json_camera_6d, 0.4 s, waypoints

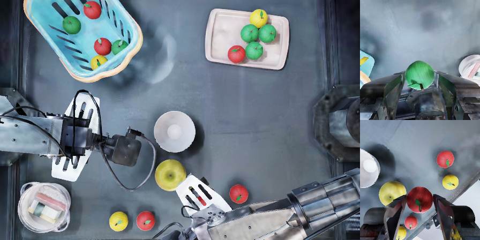R 58 170 571, -1 7 100, 65 76 -5, 46. L -201 33 561, -14 6 99, -25 96 -9, 43. Camera 719, 0 -7 -100
{"right": {"position": [0.058, 0.170, 0.571], "rotation": [0.760, -0.648, 0.053, 0.650, 0.759, -0.047], "gripper": 0.046}, "left": {"position": [-0.201, 0.033, 0.561], "rotation": [0.958, 0.259, 0.122, -0.248, 0.964, -0.094], "gripper": 0.043}}

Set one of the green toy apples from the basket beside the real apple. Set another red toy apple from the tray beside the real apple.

{"right": {"position": [0.042, 0.257, 0.616], "rotation": [0.668, -0.742, 0.057, 0.744, 0.667, -0.042], "gripper": 0.030}, "left": {"position": [-0.198, 0.072, 0.636], "rotation": [0.916, 0.378, 0.136, -0.366, 0.925, -0.105], "gripper": 0.030}}
